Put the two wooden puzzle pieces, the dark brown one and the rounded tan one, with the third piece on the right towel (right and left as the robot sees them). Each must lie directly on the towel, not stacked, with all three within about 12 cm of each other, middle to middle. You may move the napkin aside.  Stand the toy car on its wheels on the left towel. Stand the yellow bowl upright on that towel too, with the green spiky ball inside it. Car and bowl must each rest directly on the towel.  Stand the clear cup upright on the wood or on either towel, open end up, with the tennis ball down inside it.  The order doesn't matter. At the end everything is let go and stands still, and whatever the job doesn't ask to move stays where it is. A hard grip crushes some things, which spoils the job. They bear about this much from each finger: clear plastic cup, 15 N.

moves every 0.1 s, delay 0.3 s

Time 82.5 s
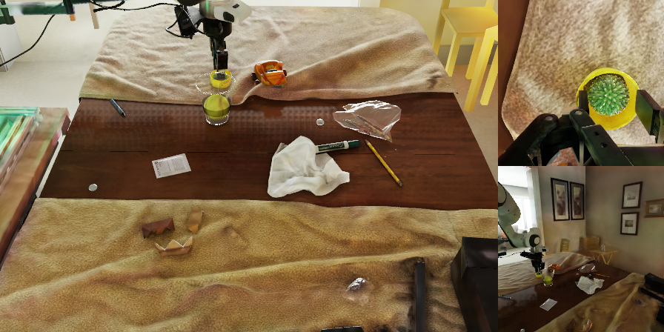C541 R477700569500600500477500597047e398570506

R496427497500500500540
R495427497500500500540
R493443497500500501539
R493459497500500501531
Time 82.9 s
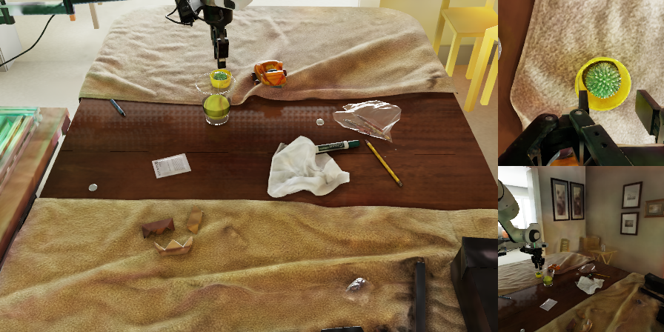C541 R478692570500600500477500597047e397567505

R493479498500500501522
R494493499500500501513
R494501499500500501505
R495503499
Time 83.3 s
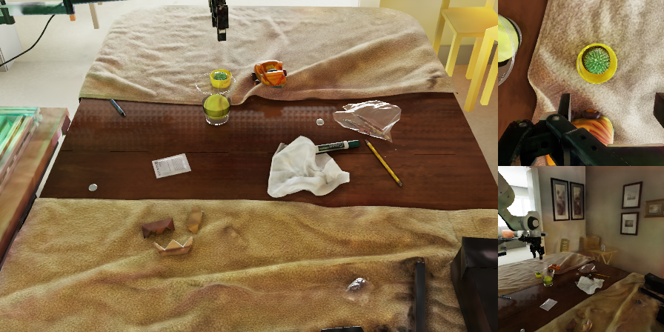C541 R478671569501600500477500597080e391558501

R495502500
R496501500
R497501501
R497500501
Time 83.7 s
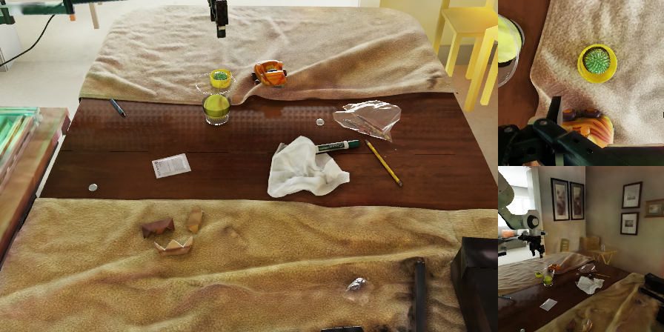C541 R478670569501600500477500597089e390557500

R498499501
R498499501
hold
hold
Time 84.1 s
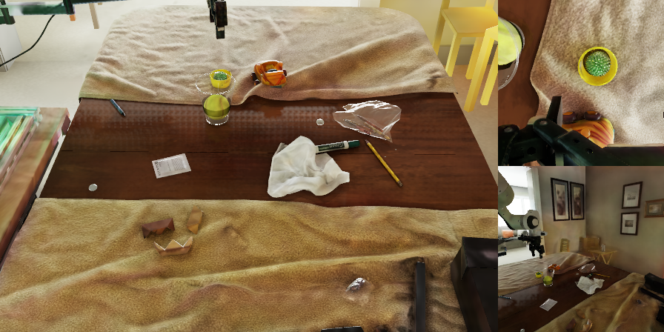C541 R477670569500600500477500597089e390557500

hold
hold
hold
hold
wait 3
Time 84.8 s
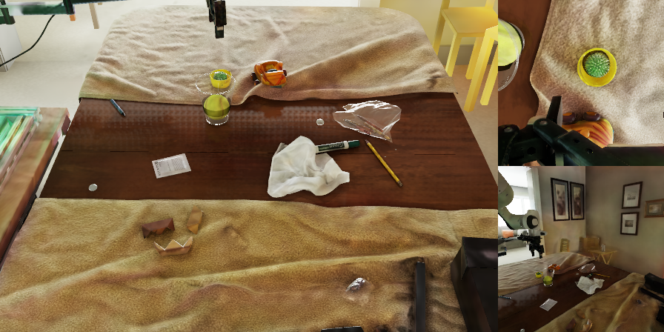C541 R476670569500600500477500597089e390557500

hold
hold
hold
hold
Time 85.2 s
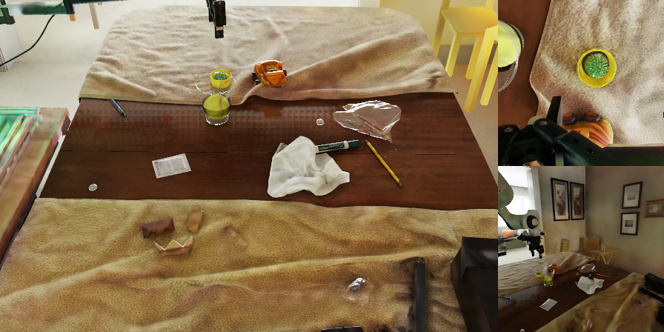C541 R476670569500600500477500597089e390557500

hold
hold
hold
hold
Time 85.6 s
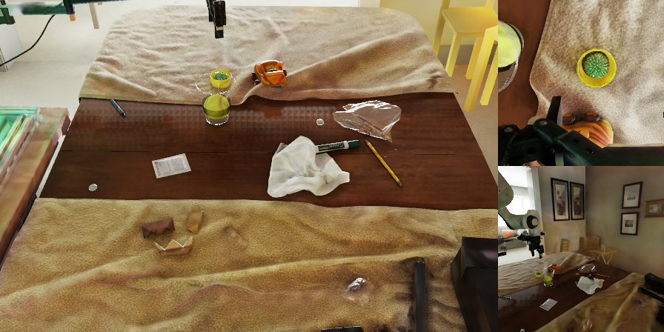C541 R476670569500600500477500597089e390557500

hold
hold
hold
hold
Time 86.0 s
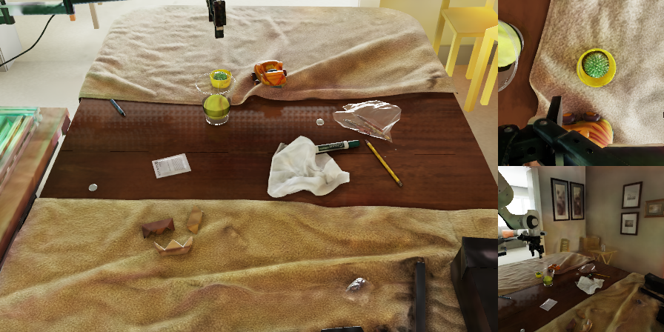C541 R476670569500600500477500597089e390557500

done
